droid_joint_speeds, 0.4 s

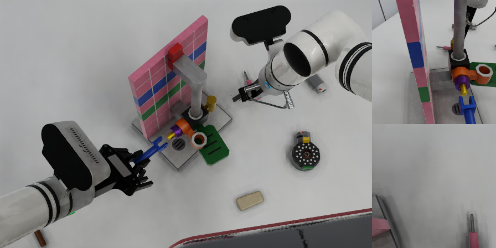R joints 63 114 -144 -17 75 42 16, 447 -141 17, 25 5 -97, 16 -99 -1, 9. L joints -16 -87 140 88 -76 -17 45, 321 99 107, 40 -60 -69, -85 -53 -3, 12. Camera 100 55 831, 35 -6 -93, -16 -99 0

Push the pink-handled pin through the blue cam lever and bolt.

[-0.09, -0.51, -0.22, -1.13, -0.31, 0.28, 0.77, 1.00, 0.00, 0.00, 0.00, 0.00, 0.00, 0.00, 0.00, 1.00]
